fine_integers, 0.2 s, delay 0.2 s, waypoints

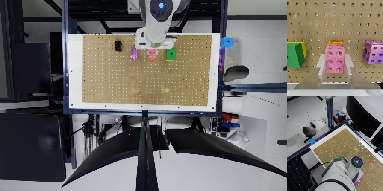R 381 61 66, 0 0 -100, -1 -100 0, 40. Camera 624 13 694, 6 -1 -100, 0 100 -1
38055,6086,6609,31405,-227,30,4029

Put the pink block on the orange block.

38055,6086,6809,31407,-245,-12,7980
